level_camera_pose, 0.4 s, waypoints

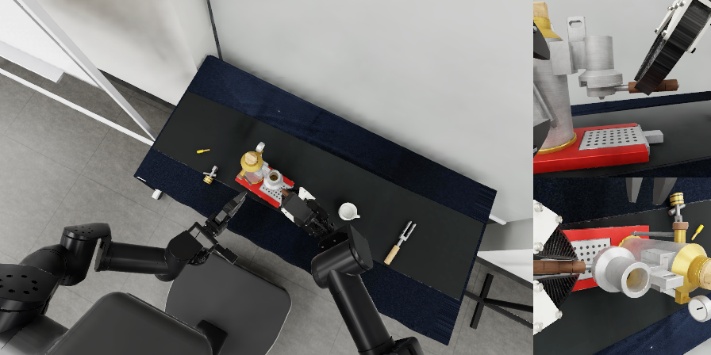R 66 1064 209, -29 82 50, 67 -20 72, 18. L -80 1056 205, 66 16 74, -14 99 -8, 61. Camera 1174, -1 97 25, 100 1 0
R516766302471582550567480572018 L480764301566516574486599492061

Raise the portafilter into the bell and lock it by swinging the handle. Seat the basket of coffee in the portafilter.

R518766304464582545555479581000 L480764301566516574486599492062
